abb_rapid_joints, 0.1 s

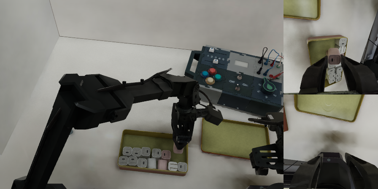R joints -2 -41 71 -1 59 -1, 105 -297 143, 0 0 -100, 1 -100 0, 52. L joints -52 35 -2 -16 73 48, 212 -68 90, -38 4 -93, -92 7 38, 29. Camera -110 44 820, 57 0 -82, 0 -100 0
T_ROB_R: MoveAbsJ [-2.2,-41.2,70.7,-1.0,59.3,-1.4], vmax, fine, tool0;
T_ROB_R: g_MoveTo 52.2;
T_ROB_L: MoveAbsJ [-52.4,34.5,-1.6,-16.4,73.2,47.6], vmax, fine, tool0;
T_ROB_L: g_MoveTo 29.1;

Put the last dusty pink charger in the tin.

T_ROB_R: g_MoveTo 51.9;
T_ROB_L: MoveAbsJ [-53.7,35.1,-2.3,-17.2,73.8,48.8], vmax, fine, tool0;
T_ROB_L: g_MoveTo 14.7;
